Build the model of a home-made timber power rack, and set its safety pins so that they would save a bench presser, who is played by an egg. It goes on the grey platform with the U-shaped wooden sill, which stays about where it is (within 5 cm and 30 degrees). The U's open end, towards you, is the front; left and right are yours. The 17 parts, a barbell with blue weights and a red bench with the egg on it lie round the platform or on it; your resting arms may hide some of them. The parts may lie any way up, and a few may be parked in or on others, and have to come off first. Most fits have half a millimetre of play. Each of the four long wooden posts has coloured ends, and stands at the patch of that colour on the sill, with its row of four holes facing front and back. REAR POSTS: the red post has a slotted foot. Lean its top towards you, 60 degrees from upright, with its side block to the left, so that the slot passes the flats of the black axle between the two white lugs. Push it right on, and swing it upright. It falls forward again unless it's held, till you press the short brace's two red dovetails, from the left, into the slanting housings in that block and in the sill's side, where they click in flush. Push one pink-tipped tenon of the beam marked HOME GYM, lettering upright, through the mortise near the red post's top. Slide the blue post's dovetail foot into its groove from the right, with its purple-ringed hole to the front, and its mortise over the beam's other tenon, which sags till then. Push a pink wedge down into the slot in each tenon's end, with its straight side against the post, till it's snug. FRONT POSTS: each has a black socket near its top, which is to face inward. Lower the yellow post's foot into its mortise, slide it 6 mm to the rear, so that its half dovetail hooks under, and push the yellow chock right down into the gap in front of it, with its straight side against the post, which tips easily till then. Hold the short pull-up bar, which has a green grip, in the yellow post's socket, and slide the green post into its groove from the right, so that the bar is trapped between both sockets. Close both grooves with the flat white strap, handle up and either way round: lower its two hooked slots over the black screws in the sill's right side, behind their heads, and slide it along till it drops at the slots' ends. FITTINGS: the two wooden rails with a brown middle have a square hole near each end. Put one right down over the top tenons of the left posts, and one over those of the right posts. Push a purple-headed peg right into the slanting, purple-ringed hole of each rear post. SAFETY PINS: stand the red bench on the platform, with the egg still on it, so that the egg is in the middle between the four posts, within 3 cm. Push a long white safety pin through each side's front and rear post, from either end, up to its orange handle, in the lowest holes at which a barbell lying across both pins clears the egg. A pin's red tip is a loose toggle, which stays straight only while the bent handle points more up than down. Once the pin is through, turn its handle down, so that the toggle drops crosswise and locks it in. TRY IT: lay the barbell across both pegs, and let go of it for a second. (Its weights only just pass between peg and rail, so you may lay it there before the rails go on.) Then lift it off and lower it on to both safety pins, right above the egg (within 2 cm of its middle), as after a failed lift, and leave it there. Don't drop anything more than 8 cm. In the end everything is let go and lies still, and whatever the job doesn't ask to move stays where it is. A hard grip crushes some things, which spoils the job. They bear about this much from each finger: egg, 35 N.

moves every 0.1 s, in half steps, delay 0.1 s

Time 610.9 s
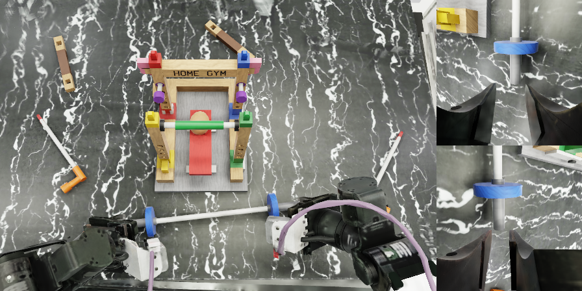C570 R541688288446576536491452588021 L460687277547575547510548413033

R498496502 L494506508508500504500
L494504508506498504500
L492506508506498504500
L492504508506498504500
L492504506
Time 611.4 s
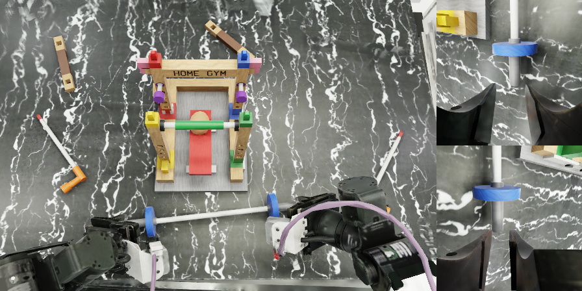C570 R541688288445576536491452587021 L460687278546574548509550414033

L494504504
hold
hold
hold
hold
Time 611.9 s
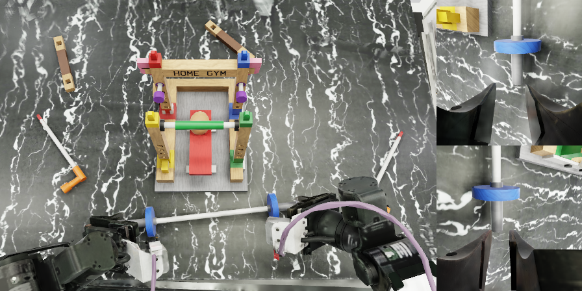C570 R541688288445576536491452587021 L459687279545574550509552415033

hold
R502500500498502500513
R502500502500502500513
R502500502500502500510
hold
hold
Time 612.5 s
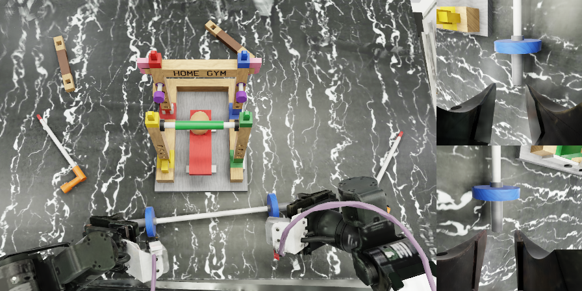C570 R541688288445576536491452587033 L459687279545574550509552415033

hold
R496508498 L506510500
R488518497 L512520501
R486524499 L516526505
R488532497 L518522507498500500500
R496528500 L516508509
R496524502 L519502511502500492500
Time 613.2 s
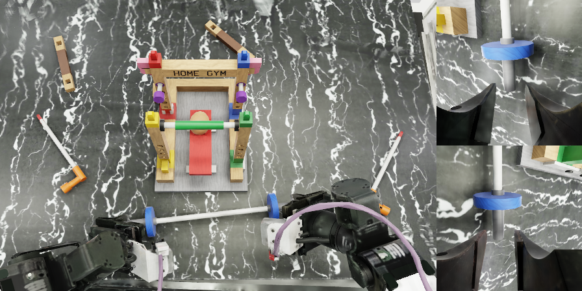C570 R538690288445575536491452587033 L460693279542577548506550414033

R494522504 L517500513502500492500
R496522502 L515502513502500494500
R496524502 L515504513
R496524504 L513508511
R496522502 L513506511
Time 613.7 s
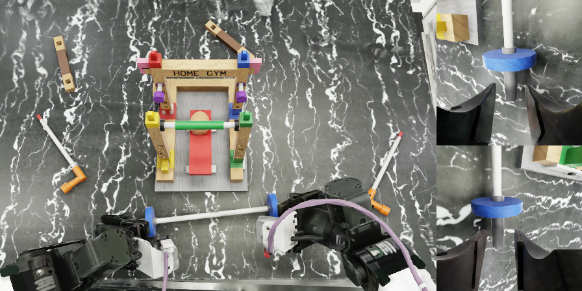C570 R537692290445575537492451587033 L462694280543576549507551414033

R500520500 L510502507
R502514500 L510496505500500492500
R504512498 L508496504500500494500
R504514494 L504498502
R504514494 L504498502
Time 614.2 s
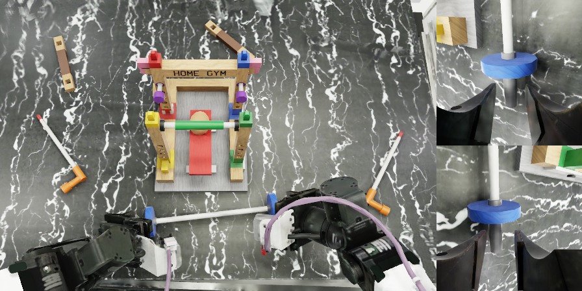C570 R536693291445574537492451587033 L463695281543576549507551414033

R504514494 L502498502
R504508496
R502504498
hold
R500498500500500500474 L502498500500500498473
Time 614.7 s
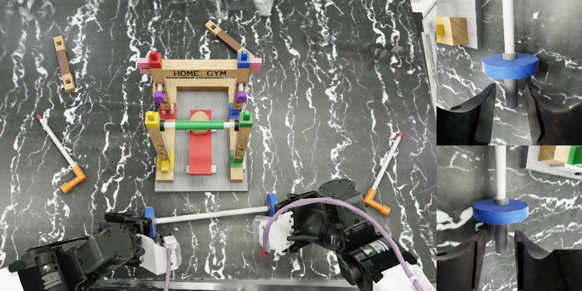C570 R537695290446576537492452587033 L463695281544576548508551414033

R500498500500500500474 L502498500500500498473
R500498500498500500481 L500498500502500500482
R500498500498500500492 L500498500500500500491
R500498500498500500492 L500498500500500500491
R500498500498500500492 L500498500500500500491
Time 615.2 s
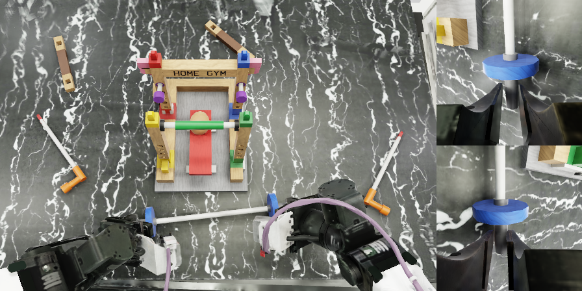C570 R537695290446576537492452587016 L463695281544575549508551414016

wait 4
R500458500 L500460500
R502418500 L500420500
R500384498502500500490 L498384502
R498372496 L496370502
R495378490500504502490 L492376502498504504490
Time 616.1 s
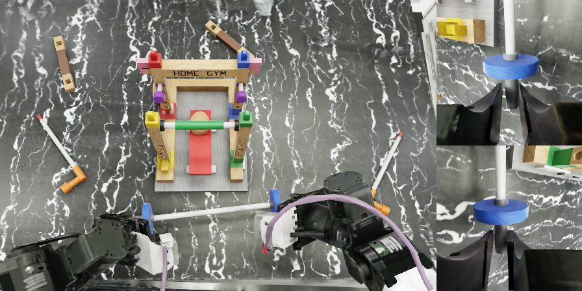C570 R537681290446576537492451587016 L463681282545574550508552415016

R495386488498506500490 L490384501496504504490
R491390484496508500490 L488386501496506504490
R491390482496508500490 L488388501494508502490
R491390480496508502490 L486388503496508502490
R491390482498508502490 L486388503496510502490
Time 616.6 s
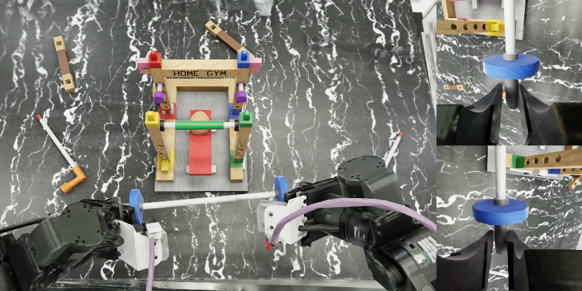C570 R535658290448576540494451587016 L461658283547574549506552415016

R491394482496508502490 L488390503496508502490
R493398482494510500490 L490388503496510502490
R495398486494512500490 L490390506496510502490
R495400490494512498490 L491390512496510502490
R497412518496512498490 L492404536496510502490
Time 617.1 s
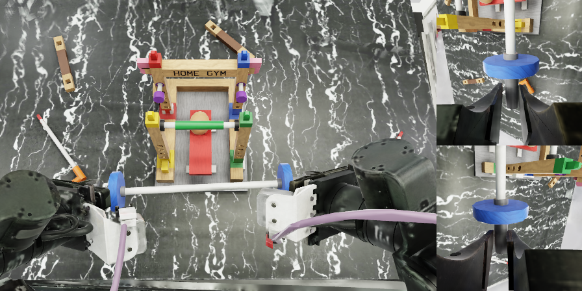C570 R532635288448575542498450587016 L458636285549574547503552415016

R500424542496510498490 L495416558496508502490
R503456568496508498490 L498448580496506502490
R506478580496506498490 L504472588498506502490
R506494572 L506488578498506500490
R504492576 L504492580
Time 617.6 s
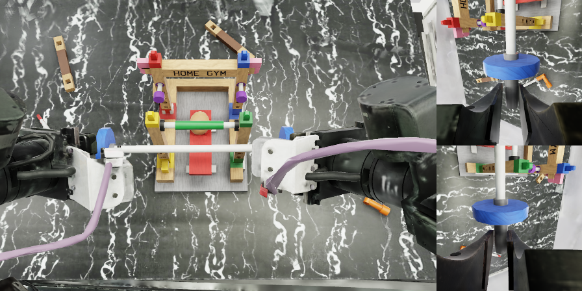C570 R532627300451577541501454589016 L457627299548577543500549413016

R502486584506500502490 L504484584506504498490
R504482582508498502490 L504480582508504498490
R504488588510498501490 L504486588508504498490
R503492592510498501490 L505488594508504498490
R502490588510498501490 L504488588508504498490
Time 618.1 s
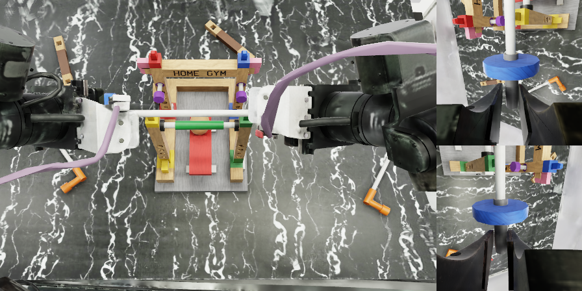C570 R532627314451578539501456590016 L457628313548577541500547412016

R502506586510498501490 L504504584508502498490
R502522580512498501490 L504520578508502498490
R503536562512498501490 L503532562510504497490
R503546550512500501490 L505544550508504498490
R502556536508500502490 L504556534506502498490
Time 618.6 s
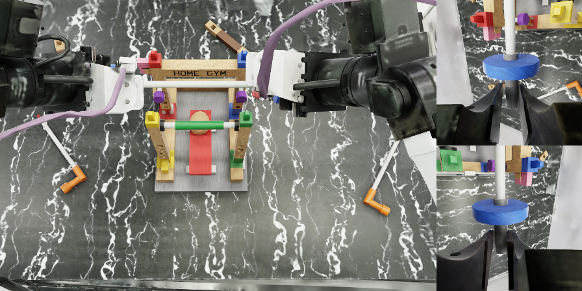C570 R532633326451578540501455589016 L457633325548577542499548412016

R502556530508498502490 L503554528506502498490
R503532526510498501490 L505530524508502498490
R501526526512498503490 L503522524510502497490
R501520526514498503490 L501516522510502497490
R499526524512498503490 L501522520510502497490
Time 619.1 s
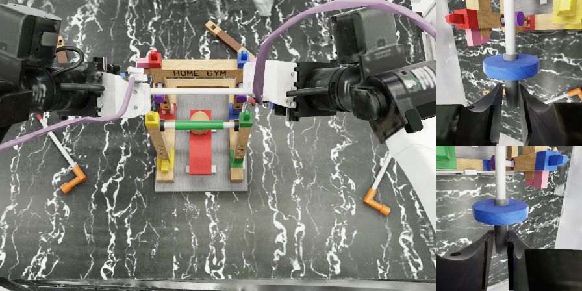C570 R532644328452579539501457590016 L457644328548577541499547412016

R501516520512498503490 L501512516508502498490
R501508520512498501490 L501506516510502497490
R501504522512498503490 L501502518510502497490
R501508520512498501490 L503506516508502498490
R501512520510498501490 L501508516506502500490
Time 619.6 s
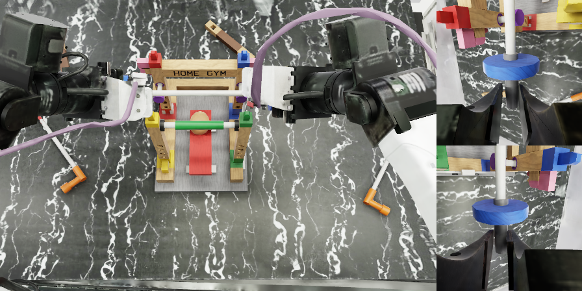C570 R532647329452578540501455590016 L457647329549577542499548413016

R501514520510498501490 L501510516
R501516520508498502490 L501512516
R501514520508498502490 L503512514
R501510518508500502490 L503508514
R501508516508500502490 L503506512
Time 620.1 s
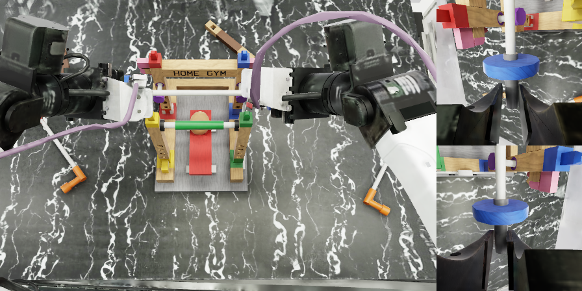C570 R532648330451577540501454589016 L457649330549576543499550413016

R503508514506500502490 L503506510
R503506512506498502490 L502506508
R503506512 L504506508
R503506510 L504506508
R502502508 L502504504
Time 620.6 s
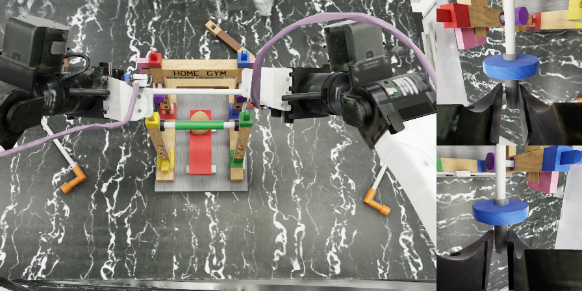C570 R532650331451576541502453588016 L457649331549576544498551414016

R500498506
R500496504
hold
L500502496
L500502496
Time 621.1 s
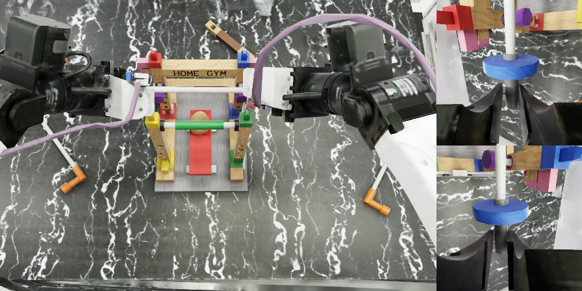C570 R532650332450576542502452588016 L458649332549575544498551414016

L500502496
L500502496
L500502496
L500502496
R499500510 L498502508
R497500520500500498490 L499504518500500498490
R497504528 L497508528
R496502534 L498510534
R500500530 L500508532
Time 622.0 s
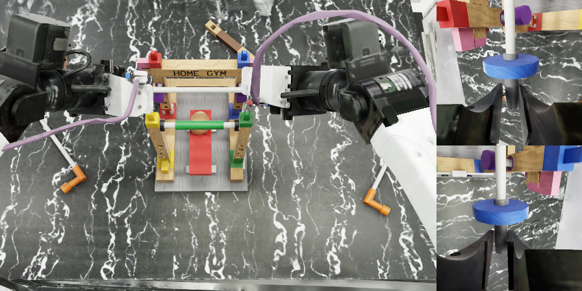C570 R532653334450577540501455589016 L457652333549576541499548412016

R501498526506502498490 L502506530508500498490
R501496522506502498490 L503502526510500499490
R503500518506502498490 L503506522508500500490
R503506514 L503512518506500500490
R503506512 L503512518506502500490
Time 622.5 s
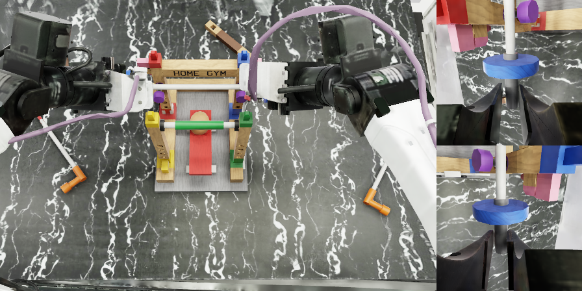C570 R531654337450577541500453588016 L457654336550575543500549413016

R503512510 L503516514
R502518508 L503518512
R502516506 L503516510
R502512504 L503510510
R502506504 L503506510
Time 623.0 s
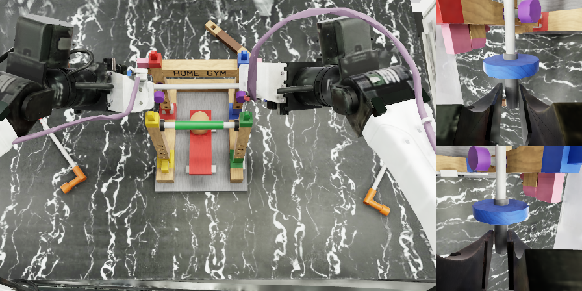C570 R531656338451576541500452588016 L457656337550575543500550413016

R502506502 L502504508
R502506502 L502504508
R502506502 L502504506
R502504502 L502504506
R502504500 L502504504
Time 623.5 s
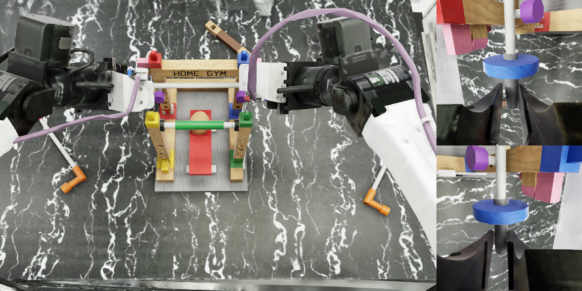C570 R532656339451576542500451587016 L457656338551574544500551414016

R502504498 L502502502
R500504498
R500504498
R500504498
R502504498
R502504498
R502504498
R502504498
R502504498
R502504498
R502502500498502500517 L498500500500500500516
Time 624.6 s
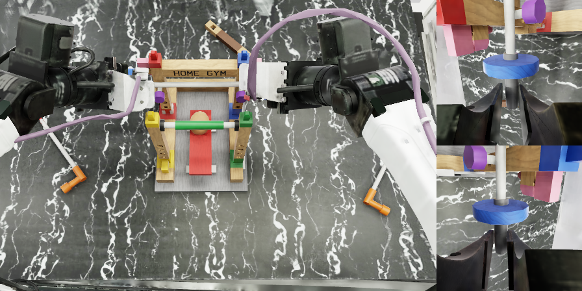C570 R532656339451576543500451587016 L457656338551574544500551414016

R500500500500500500517 L500500500500500500516
R500498500500500500515 L500500500500500500514
R496492498 L502496500
R494492498
R494492496
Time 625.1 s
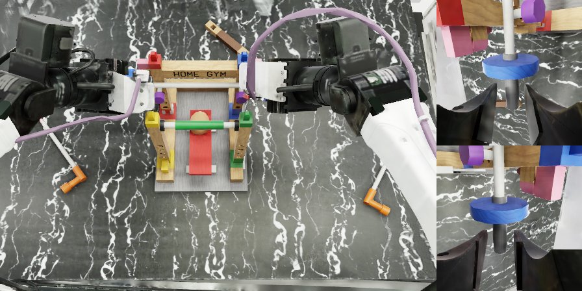C570 R533657339453577543501452588031 L457657338551574544498552414030

R498482492 L496486494
R505472486502494504500 L489476487
R509462480502494504500 L483468481
R513452473502494504500 L479456477
R512440467504494504500 L477442473
R508426464506492506500 L476432469504496494500
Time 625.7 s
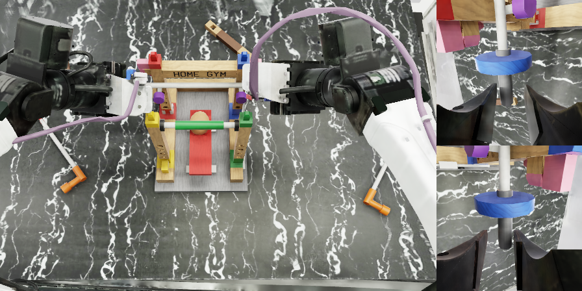C570 R535657337455579541502455589031 L455656335549576542498549413030

R524420463510504509500 L463436472506482492500
R544418464511518511500 L447442475505468490500
R562428467513530515500 L437460487503456488500
R570448466509540516500 L432484495497446486500
R572472466505544516500 L438502511493442486500
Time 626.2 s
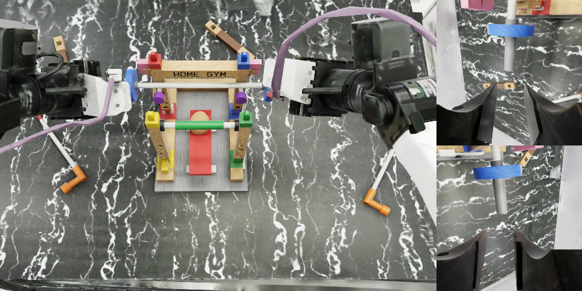C570 R544647331457575550515452586031 L446649331545574551512551415030

R573478476507546516500 L445508525493440484500
R571476482511548517500 L450506537495438482500
R571470482515548517500 L452510542495438482500
R569466480517548519500 L454518548495438482500
R567466481519548519500 L457520552495438482500
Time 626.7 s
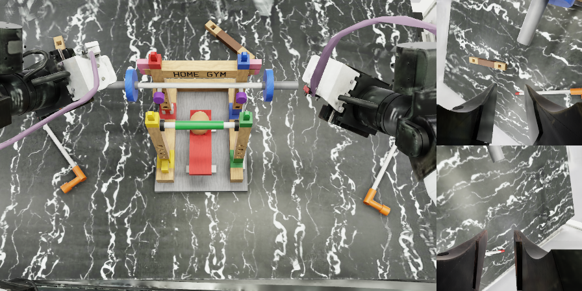C570 R559648326469573561544454577031 L437654335531575558541544420030

R565468479521548519500 L459516556497438480500
R563470479521548519500 L459514560499436480500
R561472477521548519500 L461510566503436480500
R561470477523548519500 L464502570507436480500
R559474473523546519500 L468498576511436479500
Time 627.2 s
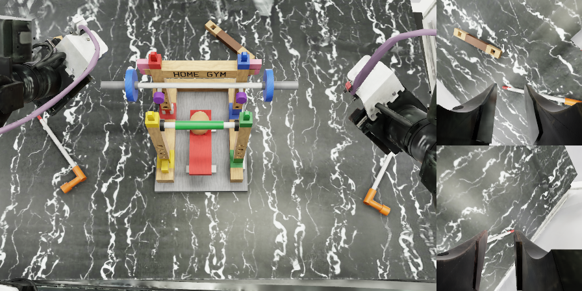C570 R573647319485566574572456554031 L429665343516579559570533437030

R557474473525546519500 L466498578511436477500
R539474484521532513500 L468502580513436477500
R522472497518518509500 L466506580513436477500
R506474508514508503500 L468508578515436477500
R502478508512502501500 L470510578517436477500
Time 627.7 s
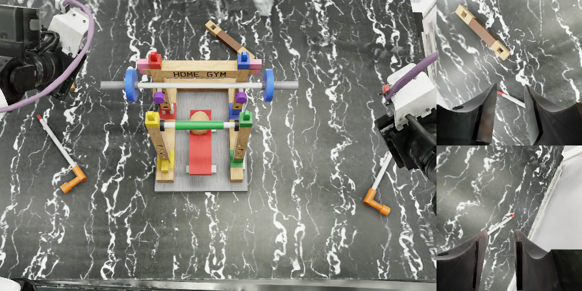C570 R579646315494561579583459538031 L425673352504580560588526460030

R502480506510500499500 L468510578521436477500
R500482506510500499500 L468510580521436477500
R500482506508500500500 L466512580523436477500
R500486504508500500500 L466510582525436477500
R500490502 L466510578529438479500
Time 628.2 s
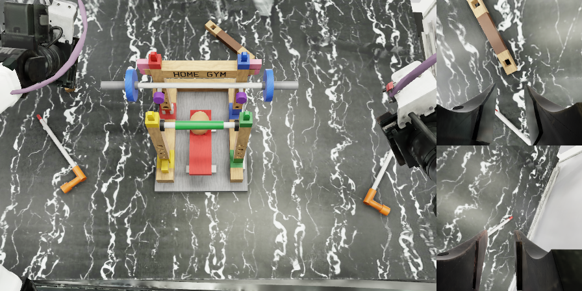C570 R579644316494558581583457536031 L420683360492579560598516491030

R500496500 L468506574529442481500
R500500500 L473494565529452482500
L475488561527460485500
R498504500 L479482557525468489500
R498504500 L479482555526472491500
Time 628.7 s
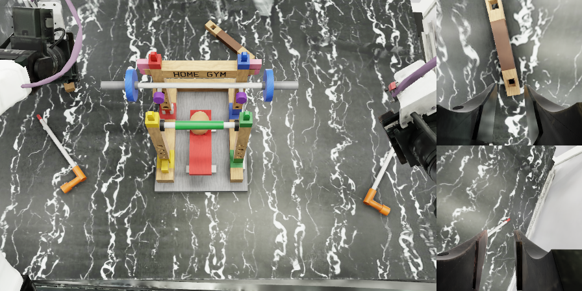C570 R579643316495556583583456535031 L417690366484577562599508515030

R498504500 L483482551522476493500
R498504500 L482480547522478493500
L482480545520480493500
L482478545520480493500
L482480543520480495500
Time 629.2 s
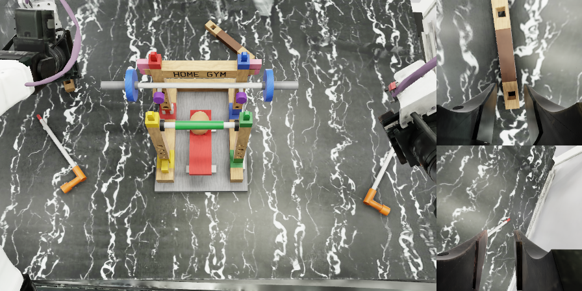C570 R579643316495556583583457535031 L415694369482576563597505523030

L484476541518484495500
L486472537518486497500
L488468535518488497500
L488466535516490499500
L488466533516490499500
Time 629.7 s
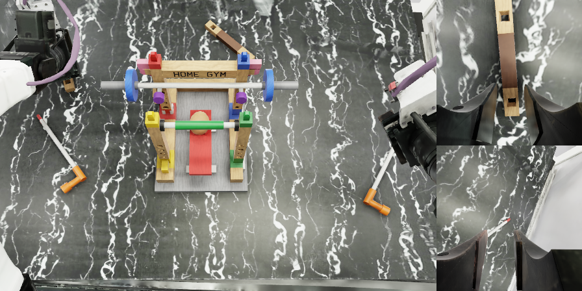C570 R579643316495556582583457535031 L415695370481575563597503526030

L488468531514490499500
L489472527514492499500
L493480518510494499500
L496492506
hold
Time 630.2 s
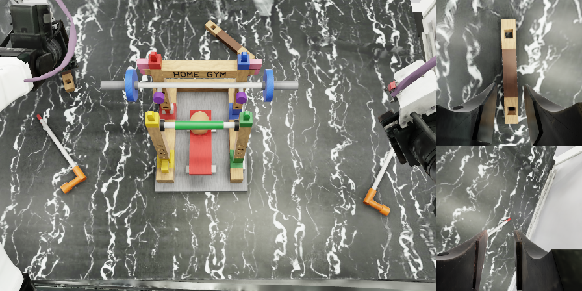C570 R579643316495557582583457535031 L413691374478571567595501530030

hold
hold
hold
L502500498498500500519
L502500498498500500519
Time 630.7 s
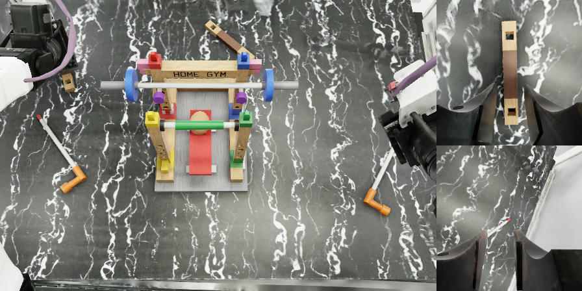C570 R579643316495557582583457535031 L413691374478570567595501530035

L502500498498500500514
hold
hold
hold
L498510502
L494520506
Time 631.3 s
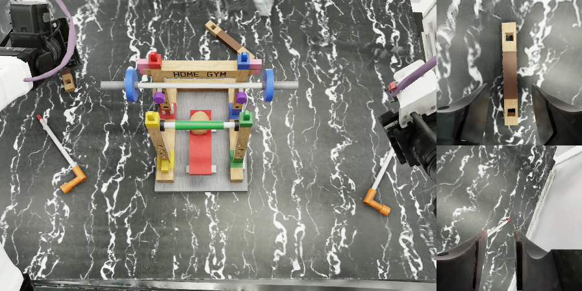C570 R579643316495557582583457535031 L413690374478570568595501531049

L493530510
L491536510
L490532506
L491522510
L493514516
